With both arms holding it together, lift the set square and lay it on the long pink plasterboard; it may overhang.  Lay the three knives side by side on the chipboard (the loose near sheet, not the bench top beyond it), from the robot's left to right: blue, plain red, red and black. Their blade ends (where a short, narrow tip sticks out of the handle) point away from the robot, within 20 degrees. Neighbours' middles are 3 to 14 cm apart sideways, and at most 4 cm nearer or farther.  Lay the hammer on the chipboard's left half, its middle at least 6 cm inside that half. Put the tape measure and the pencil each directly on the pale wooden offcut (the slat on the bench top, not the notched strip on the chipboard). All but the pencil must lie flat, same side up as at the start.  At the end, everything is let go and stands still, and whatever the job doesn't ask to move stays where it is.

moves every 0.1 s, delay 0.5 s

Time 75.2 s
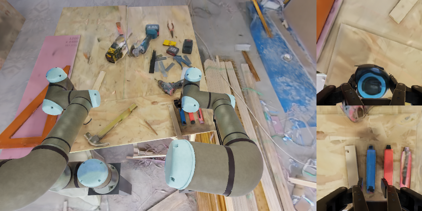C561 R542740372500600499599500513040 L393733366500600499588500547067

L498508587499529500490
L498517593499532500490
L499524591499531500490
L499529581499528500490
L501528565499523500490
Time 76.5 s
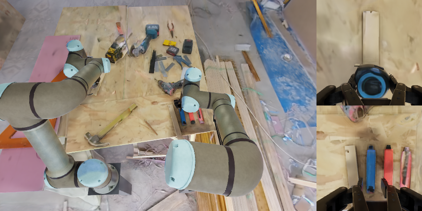C561 R542740372500600499599500513040 L393745424499600498598500481067

L500538499
L500525499
L500508499
hold
hold
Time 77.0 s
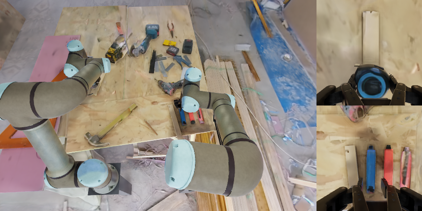C561 R542740372500600499599500513040 L393747424499600498598500481067

hold
hold
L500500500500500500518
L500500500500500500518
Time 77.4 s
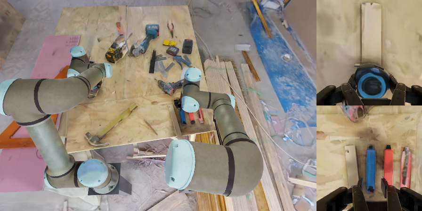C561 R542740372500600499599500513040 L393755424499600498598500480067

L500500500500500500518
L500500500500500500512
hold
hold
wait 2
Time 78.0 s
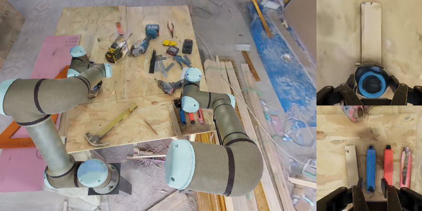C561 R542740372500600499599500513040 L393755424499600498598500480079

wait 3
L500486500
L500472500
L500460501
L500460501
L511460493502492500460
L523459486503484500460
L520473487502464500460
